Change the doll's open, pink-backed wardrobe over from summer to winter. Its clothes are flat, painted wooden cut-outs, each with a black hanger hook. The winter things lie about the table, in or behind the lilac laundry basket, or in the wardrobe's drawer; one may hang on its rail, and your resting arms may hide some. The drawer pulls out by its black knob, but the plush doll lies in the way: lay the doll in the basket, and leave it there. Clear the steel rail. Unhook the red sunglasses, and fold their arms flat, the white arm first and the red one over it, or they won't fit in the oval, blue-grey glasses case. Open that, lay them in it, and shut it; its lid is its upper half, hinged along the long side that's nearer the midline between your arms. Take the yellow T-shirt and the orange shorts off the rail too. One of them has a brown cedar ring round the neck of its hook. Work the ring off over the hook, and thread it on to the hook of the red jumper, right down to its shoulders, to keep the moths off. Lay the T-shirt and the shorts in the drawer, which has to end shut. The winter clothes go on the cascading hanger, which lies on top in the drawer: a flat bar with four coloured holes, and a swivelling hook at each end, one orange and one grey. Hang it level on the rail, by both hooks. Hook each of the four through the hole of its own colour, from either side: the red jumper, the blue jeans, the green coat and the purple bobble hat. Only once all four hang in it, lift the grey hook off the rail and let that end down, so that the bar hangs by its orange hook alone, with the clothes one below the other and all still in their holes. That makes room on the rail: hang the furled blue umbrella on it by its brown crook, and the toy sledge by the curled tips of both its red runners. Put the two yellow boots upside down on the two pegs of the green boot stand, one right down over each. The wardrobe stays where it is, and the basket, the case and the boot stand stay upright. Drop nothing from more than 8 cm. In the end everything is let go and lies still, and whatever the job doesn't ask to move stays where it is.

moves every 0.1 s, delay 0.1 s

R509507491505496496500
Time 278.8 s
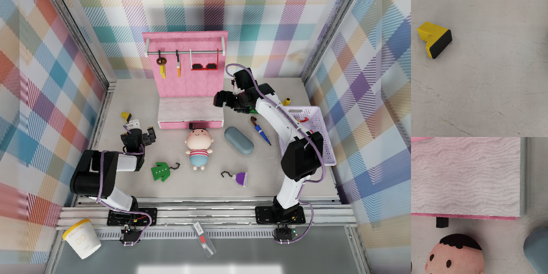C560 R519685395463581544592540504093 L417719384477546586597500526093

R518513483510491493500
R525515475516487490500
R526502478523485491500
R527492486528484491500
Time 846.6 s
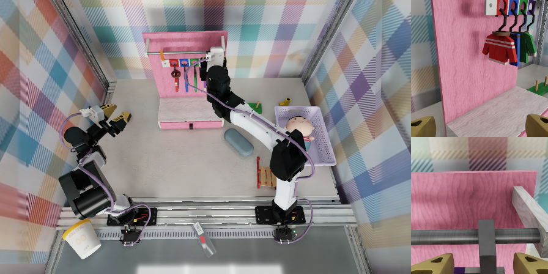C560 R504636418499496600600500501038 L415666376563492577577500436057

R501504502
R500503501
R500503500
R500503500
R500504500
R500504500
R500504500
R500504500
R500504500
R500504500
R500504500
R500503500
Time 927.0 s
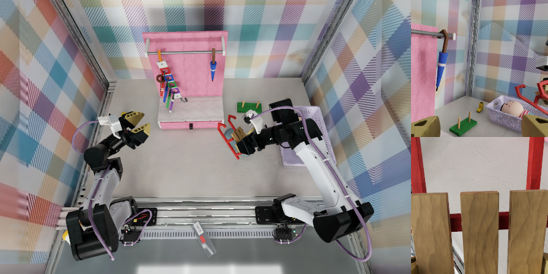C560 R527669342431570520558536573065 L449648352581473552551490415052

R468464501513480516490 L528499485493506488500
R468463501512480516490 L528500487492505488500
R469462501512479516490 L528500487493505488500
R470463501512480516490 L528502488494504489500
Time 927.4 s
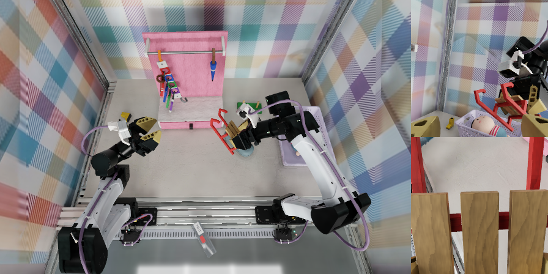C560 R519661344420559513540536584065 L463643341584462540536484408052

R470464499512479516490 L529503491494503489500
R471465497512480516490 L528502492495502490500
R473466497512481516490 L525501494496501491500
R478471495510484514490 L517502499497499493500
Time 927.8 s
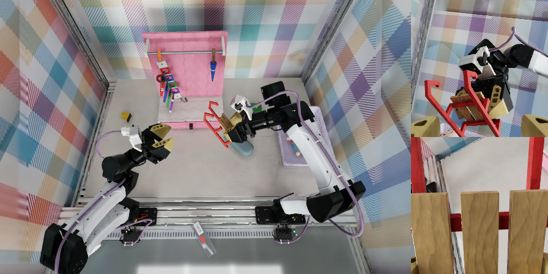C560 R513654346414551505526534590065 L473641334583455532525478406052

R480473495509485512490 L515502506498498496500
R481474495509486511490 L513500508499499498500
R482477495508487511490 L514497507
R484481493506488510490 L511490503503501498500
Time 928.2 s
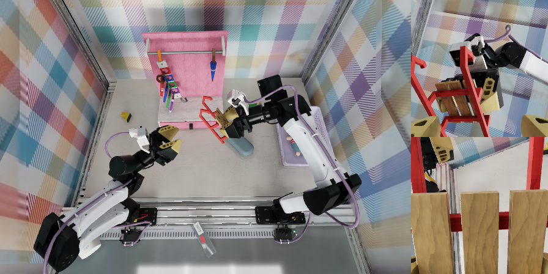C560 R508648347410544499514530594065 L479643335583455534523471407052

R486482493506489509490 L509485501504501497500
R486482494506490509490 L507482499505501497500
R487482494506490508490 L507483498505502497500
R488484494506490508490 L508484499505502497500
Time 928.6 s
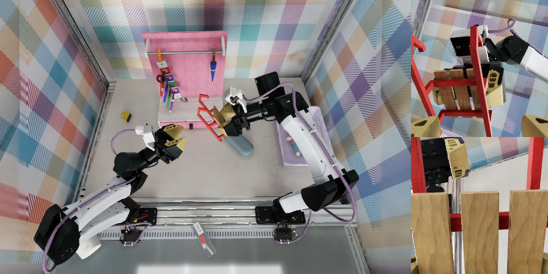C560 R506646347409541496509529595065 L482642335583455533521470407052

R488484494505491508490 L508487500505502498500
R490488492504492507490 L506488499505501498500
R492489492503493506490 L502487497505501497500
R492489493504493506490 L501487497505501497500
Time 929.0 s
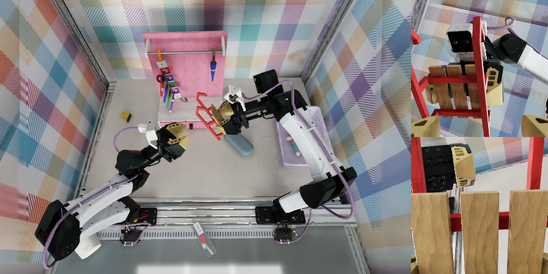C560 R505644347408539494505527596065 L484641336584455532520470407052

R493490494504494505490 L501488497505500497500
R493491493503494505490 L501488497505500497500
R493491493503494505490 L500489497505500498500
R493492493503494505490 L500489498505500498500
